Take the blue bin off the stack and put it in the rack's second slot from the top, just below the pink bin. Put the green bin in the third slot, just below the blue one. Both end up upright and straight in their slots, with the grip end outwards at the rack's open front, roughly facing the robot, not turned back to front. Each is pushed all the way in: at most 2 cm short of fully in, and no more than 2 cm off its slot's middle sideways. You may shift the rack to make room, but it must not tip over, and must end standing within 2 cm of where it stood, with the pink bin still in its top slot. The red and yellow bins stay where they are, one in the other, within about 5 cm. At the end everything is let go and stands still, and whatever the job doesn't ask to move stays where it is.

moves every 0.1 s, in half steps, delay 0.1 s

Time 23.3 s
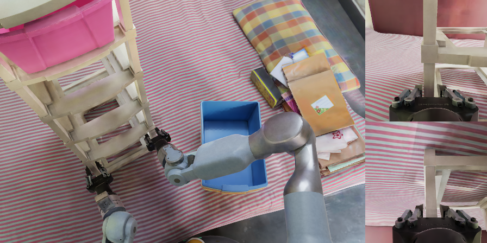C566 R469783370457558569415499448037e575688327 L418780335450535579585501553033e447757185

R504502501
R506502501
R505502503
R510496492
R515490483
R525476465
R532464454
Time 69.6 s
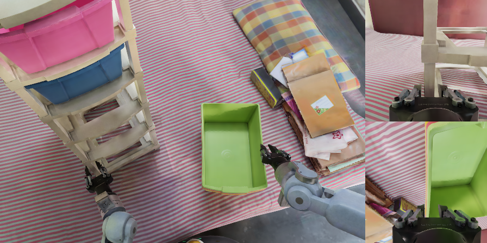C566 R576763347490571569401487500028e658680254 L417780335450535579585501553033e443756186

R504512493
R505508495
R505508495
R503508497e498498508
R505508497e498498508
R505508495
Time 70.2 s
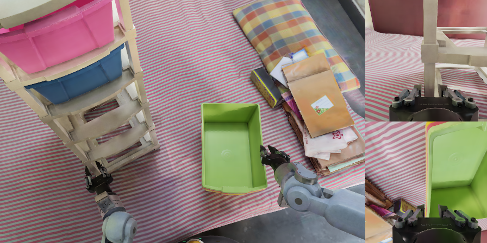C566 R576764347490572569401487500028e658680254 L417780335450535579585501553033e443756186

R503510495
R503508495
R503508495
R503508497
R505508497
R505506495
R503506495
R503506497
R503506497
R503508497
R503508497
R503506495
R505508495
R503508495
R503508495
R503508495
R505508497
R505508495
R503504497
R503504497
R504508501
R503512503
R504524509500502498500
R503532513
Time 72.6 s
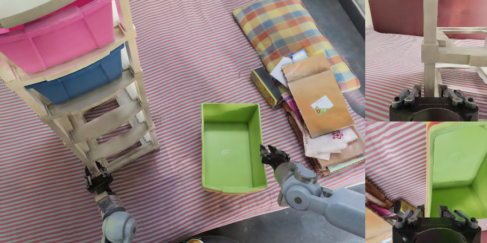C566 R576765348491571570401487500028e658679256 L417780335450535579585501553033e443756186

R506540510
R506538508
R506528501
R504518499
R502516499
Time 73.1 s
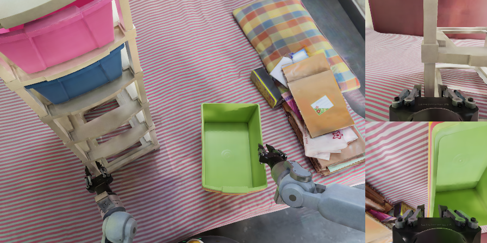C566 R576772351491571570401487500028e656678263 L417780335450535579585501553033e443756186

R503514497498500500472
R503510495498500500472
R503506497498500500482
R503506497499500498493
R505506497499500498492
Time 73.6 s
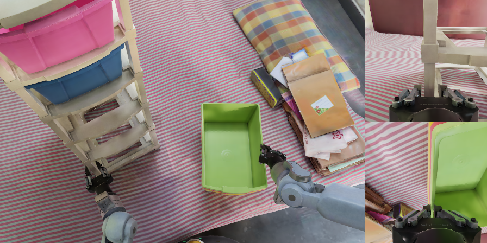C566 R576773351491571570401487500008e656678264 L417780335450535579585501553033e443756186

R505506497498500500492
R503504497
R503500497
R503494495
R505488497
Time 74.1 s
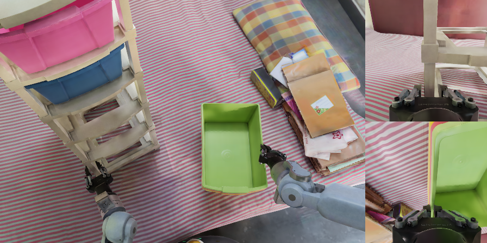C566 R576773350491572569401488500008e656678263 L417780335450535579585501553033e443756186

R502482499
R500476500
R500482502
R500492502
hold
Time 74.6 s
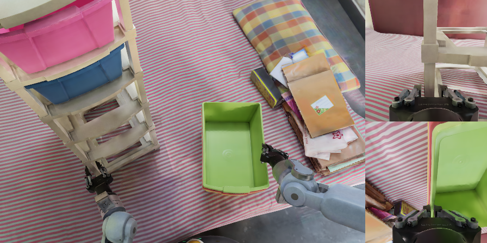C566 R576769350491572569401488500008e657678261 L417780335450535579585501553033e443756186

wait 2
R500494502
R497486503
R497470503
R500460502
R499446504
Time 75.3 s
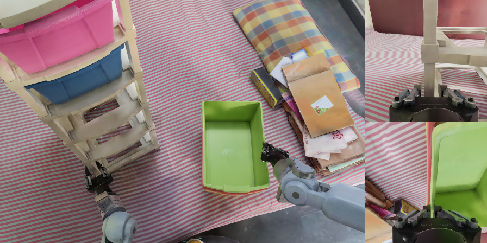C566 R576766350491572568401488500008e657679259 L417780335450535579585501553033e443756186

R497436503
R497426503
R497424503
R497422505
R499420506
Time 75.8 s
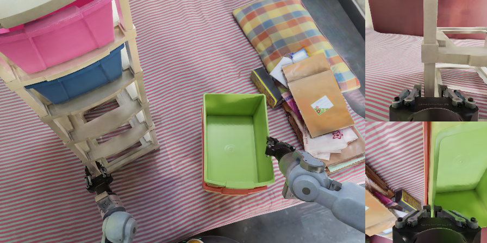C566 R576750350491573568401488500008e658681252 L417780335450535579585501553033e443756186

R497420505504496501492
R496422507504494501492
R488416505502492500492
R481408503502488500492
R468404496504486499492
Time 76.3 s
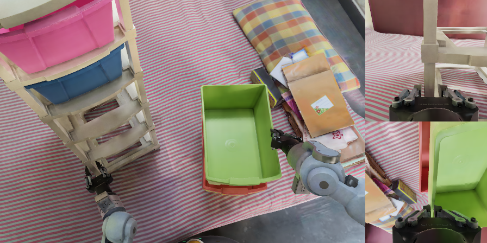C566 R574731349487573567401487495008e658683250 L417780335450535579585501553033e443756186

R462404487504486499492
R450410477504482501492
R445416472504482501492
R438426468502482499492
R432430465502480499492
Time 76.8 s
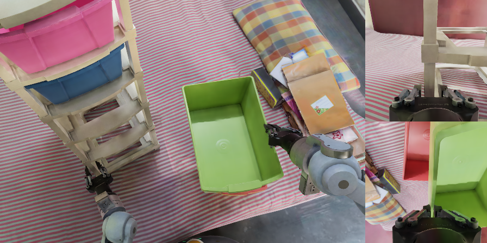C566 R562709343477573565403487480008e657679257 L417780335450535579585501553033e443756186

R436444468502482500492
R445456472504486501492
R452466476502490500492
R449468475502490499492
R443470472502490499492
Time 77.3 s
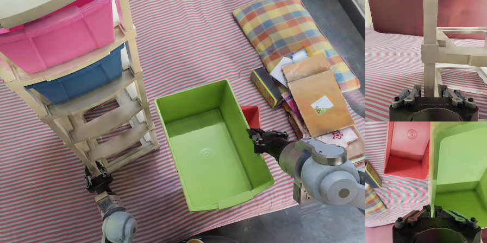C566 R546698334468572562406487467008e654668267 L417780335450535579585501553033e443756186

R447472474500490500492
R444476476500490500492
R440474477502492500492e471432526
R442476477502492500492e470432519
R445478482500492500492
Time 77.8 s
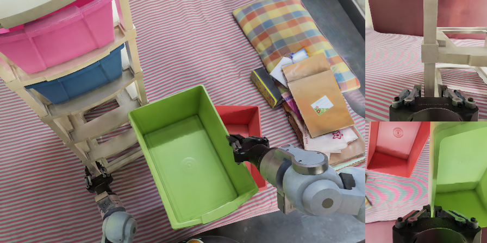C566 R531692327463572559410487459008e647654276 L417780335450535579585501553033e443756186

R438480483500492500492
R438480485
R437480487500496500492
R433480488500494500492
R436480490e450440512
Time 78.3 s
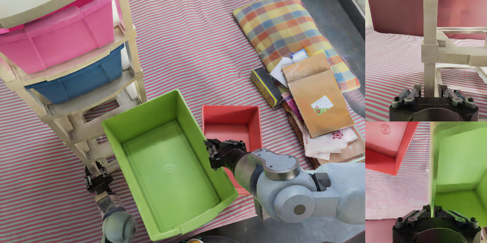C566 R516688322460572557412488454008e636639283 L417780335450535579585501553033e443756186

R442482492500496502492e453444507
R452484494
R460488496500498500492
R469490499
R474490498
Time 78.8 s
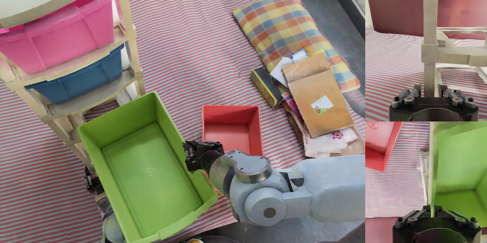C566 R503685320459572555414488451008e624627286 L417780335450535579585501553033e443756186

R476492498500498502492
R480492499
R484494500
R484496500
R488496499
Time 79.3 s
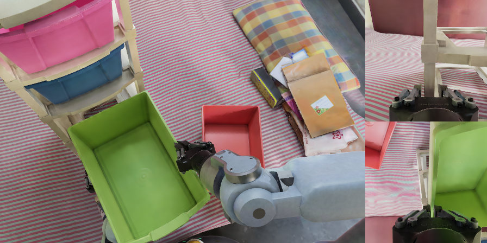C566 R499684319458572555414488450008e620624287 L417780335450535579585501553033e443756186

R488494499
R484494498500498500492
R487496501
R494496501
R498498501
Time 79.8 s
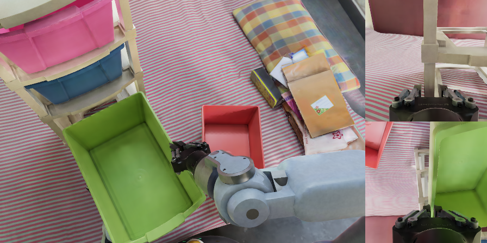C566 R496683319457572555415488449008e617623288 L417780335450535579585501553033e443756186

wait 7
R498500500
R496500499500500502492
R495500505
R496500509
R495500513
R493502513
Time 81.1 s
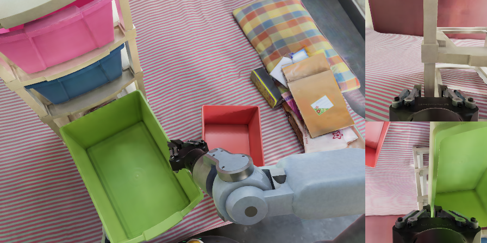C566 R495683320456571555415487449008e617623289 L417780335450535579585501553033e443756186

R495502511
R495502511
R495500513
R495500513
R495498513
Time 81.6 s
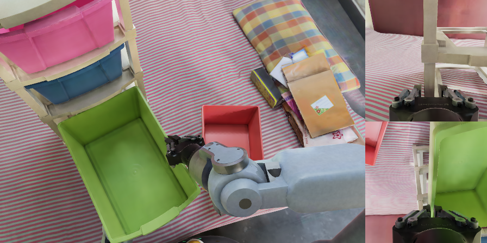C566 R493683323456571555415487449008e615623290 L417780335450535579585501553033e443756186

R495500513
R495500513
R495502511
R493502513
R493502513
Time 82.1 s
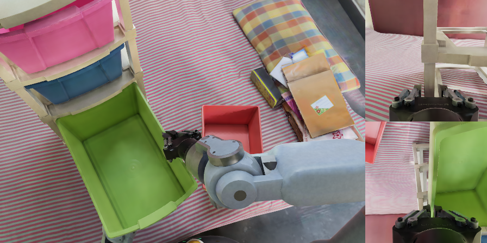C566 R491682325456571555415487449008e614623291 L417780335450535579585501553033e443756186

R495502513
R495502513
R495502511
R495502511
R495502513
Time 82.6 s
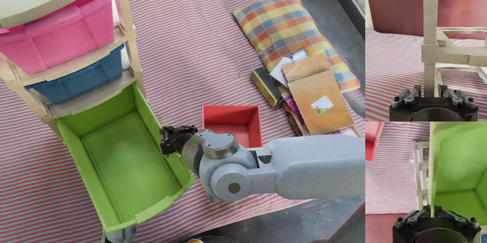C566 R489682328456571555415487449008e612623293 L417780335450535579585501553033e443756186

R495502513
R498502508
hold
hold
hold
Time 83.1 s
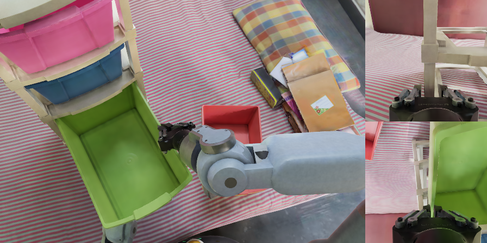C566 R488683330456572555415487449008e611623294 L417780335450535579585501553033e443756186

R498502510
R494502517
R481502534
R472502549
R467502558
R466500562
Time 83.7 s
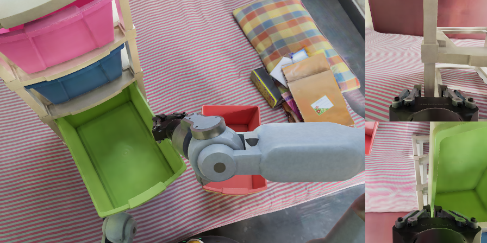C566 R484683338456572555415487449008e607623297 L417780335450535579585501553033e443756186

R464500563
R465500566
R466500562
R469498558
R477498542
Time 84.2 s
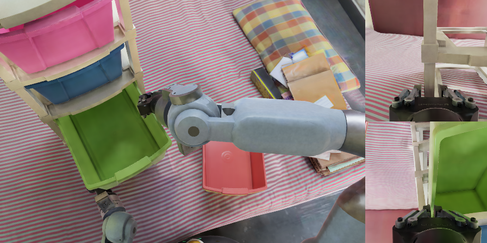C566 R474683354456572554415487449008e597625303 L417780335450535579585501553033e443756186

R487498528
R495500511500500500517
R499500504500500500517
R500500500500500500514
R500502500500500500505
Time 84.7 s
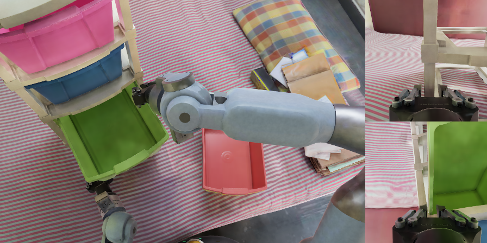C566 R472683358456571555415487449021e594625305 L417780335450535579585501553033e443756186

hold
hold
hold
R507504487
R514504479502500500500
R527506457504500501500
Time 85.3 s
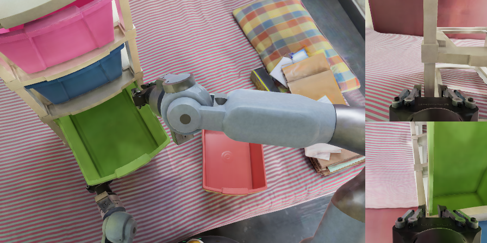C566 R473683357456571555415487449024e596625304 L417780335450535579585501553033e443756186

R535506443505498503500
R527506451
R528510451504498501500
R532510444506500501500
R533510440506500501500
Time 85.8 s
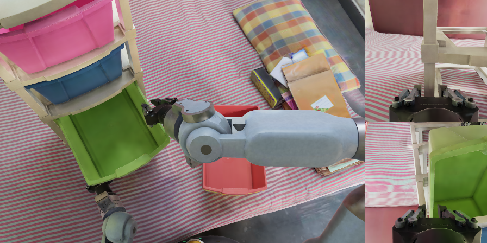C566 R480685346454568557415486449024e604626300 L417780335450535579585501553033e443756186

R527510449506498501500
R523508458
R518508467502500500500
R514504475
R514504479502500500500
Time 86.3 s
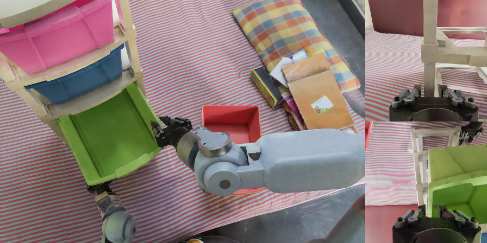C566 R486687335453565559416487448024e610626297 L417780335450535579585501553033e443756186

R513502483
R509502490
R506502491
R507502489502500500500
R510502486
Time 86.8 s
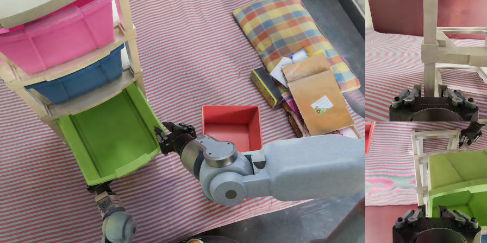C566 R488688332453564560416487448024e612626296 L417780335450535579585501553033e443756186

R510502486
R506500491
R503500497502500500475
R502500499502500500475
R502500499500500500485
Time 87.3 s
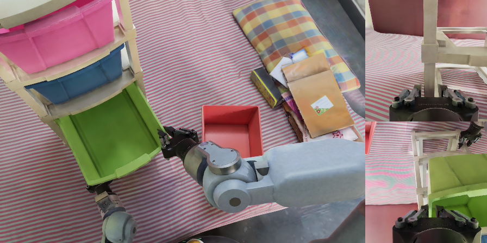C566 R489688330452563561416487447008e613626295 L417780335450535579585501553033e443756186

R502500499500500500492
R502500499500500500492
R502500499500500500492
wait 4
R497496505499502498492
R493492511497502497492
R486486525491500494492
R480482538489500493492
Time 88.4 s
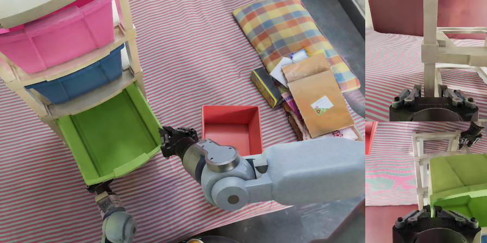C566 R488686332454567559416488448008e611625296 L417780335450535579585501553033e443756186

R471480552489502495492
R467480560488502497492
R466488564492502498492
R465494566
R463498565498500501492
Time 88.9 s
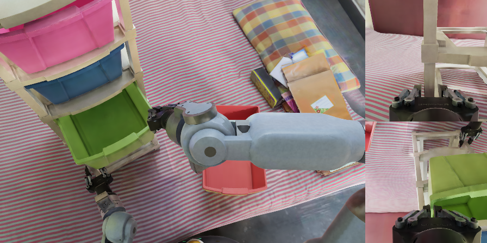C566 R481683343457572554415487449008e604624300 L417780335450535579585501553033e443756186

R464500563
R469500558
R471500551498500500492
R481500536
R487500526
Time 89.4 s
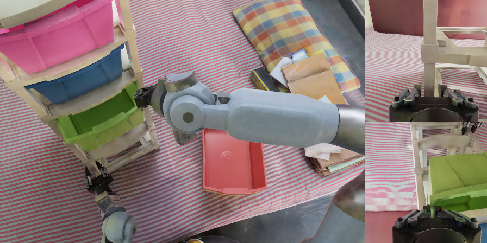C566 R473684357456573552416487448008e596626305 L417780335450535579585501553033e443756186

R495500513498502501515
R497500505498502501515
R498500501500500500513
hold
hold
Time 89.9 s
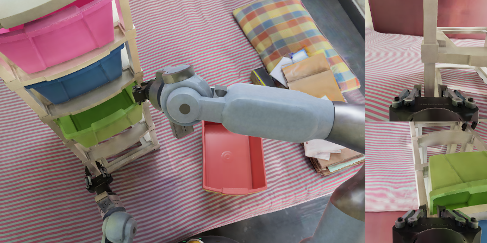C566 R472683359456573552415486449021e594626305 L417780335450535579585501553033e443756186

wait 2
R503490497
R506476493
R511462480
R517458471504500501500
R518470459516494500500
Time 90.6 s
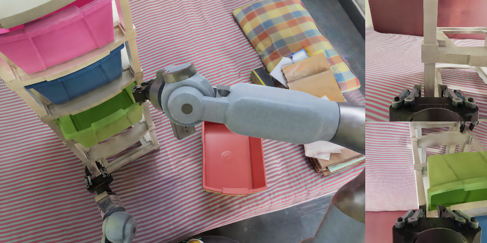C566 R473679356456573552415486449022e596625303 L417780335450535579585501553033e443756186

R516486450527488500500
R512498441531484499477
R511502441531484499477
R500510442530482505487
R491518444526478511500
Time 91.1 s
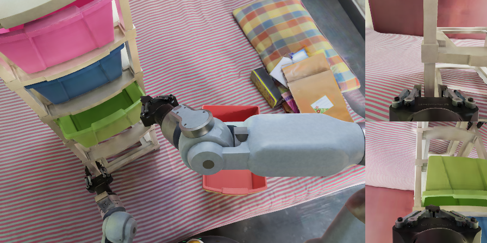C566 R476674345449557564421499438000e604624299 L417780335450535579585501553033e443756186

R484536449521478515500
R479546453516478518500
R468556461512480517500
R462554472510482517500
R476544482504488507500
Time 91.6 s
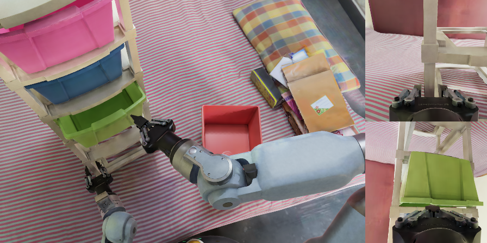C566 R469680335429534562434500425000e609631302 L417780335450535579585501553033e443756186

R479534495501496502500
R468520504503496503500
R471526509501498502500
R477518511
R482516508500498500500
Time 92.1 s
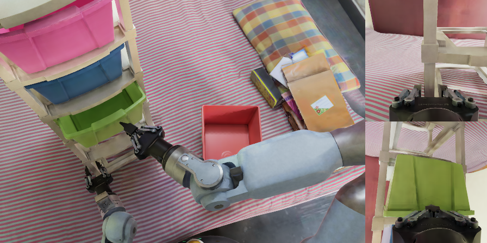C566 R462687334424529559439500421000e602634308 L417780335450535579585501553033e443756186

R486510507501498502500
R490510508
R488512505
R489508510
R489506510
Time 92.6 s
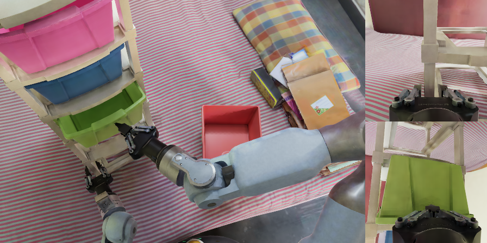C566 R458689335423528558440500420000e598635311 L417780335450535579585501553033e443756186

R492506508
R497504505
R501504504
hold
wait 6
R497500505
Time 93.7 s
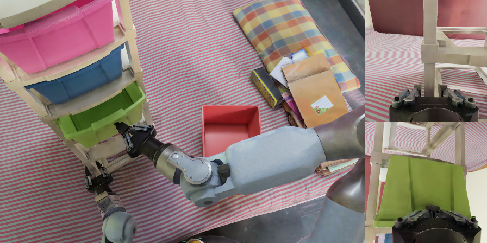C566 R456690336424528558439500421000e596636312 L417780335450535579585501553033e443756186

R494500509
R494500509
R493500511
R493502513
R493502511
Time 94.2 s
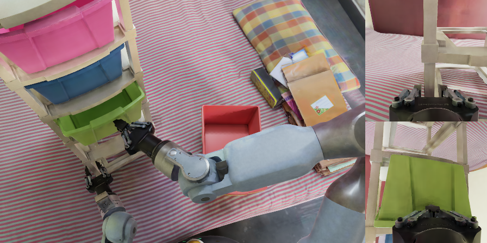C566 R455690338424527558439500421000e595636312 L417780335450535579585501553033e443756186

R495502511
R493502511
R493502511
R493500511
R493500513
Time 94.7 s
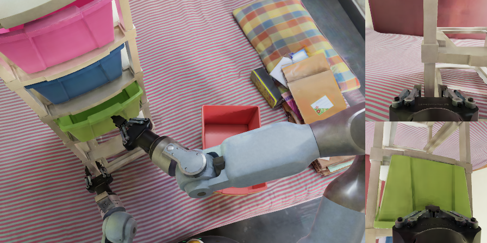C566 R454690341424528558439500421000e594637313 L417780335450535579585501553033e443756186

R495500511
R495502511
R496500516
R500500500
R500500500500500500500
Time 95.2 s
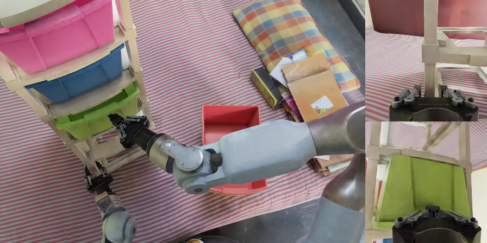C566 R452690342423528558440500420000e593637313 L417780335450535579585501553033e443756186

hold
hold
hold
hold
R512500493
R523500483
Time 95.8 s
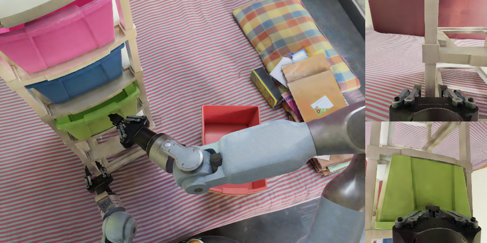C566 R452690342423528557440500420000e594637313 L417780335450535579585501553033e443756186

R530500470502500499534
R533498465505498497534
R523496475514494493526
R513496489521492489508
R507496496529492484500
